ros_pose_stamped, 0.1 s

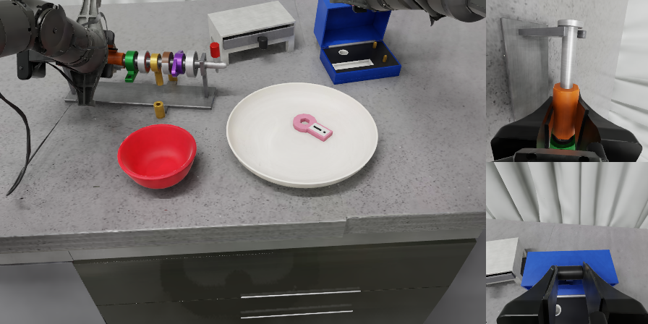R 586 -257 129, 88 12 -45, 14 -99 0, 28. L 505 167 71, 71 -12 -70, 69 -10 72, 24. Camera -133 -34 480, 69 -1 -72, -4 -100 -2
right_pose: {position: {x: 0.5855, y: -0.2569, z: 0.1287}, orientation: {x: -0.851, y: -0.058, z: -0.521, w: 0.036}}
right_gripper: {position: 0.0278}
left_pose: {position: {x: 0.5046, y: 0.1671, z: 0.0708}, orientation: {x: 0.700, y: 0.599, z: 0.250, w: 0.298}}
left_gripper: {position: 0.0238}

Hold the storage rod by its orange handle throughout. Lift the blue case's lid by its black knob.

right_pose: {position: {x: 0.5942, y: -0.2559, z: 0.1315}, orientation: {x: -0.842, y: -0.058, z: -0.535, w: 0.035}}
right_gripper: {position: 0.0000}
left_pose: {position: {x: 0.5046, y: 0.1670, z: 0.0708}, orientation: {x: 0.700, y: 0.600, z: 0.249, w: 0.298}}
left_gripper: {position: 0.0000}
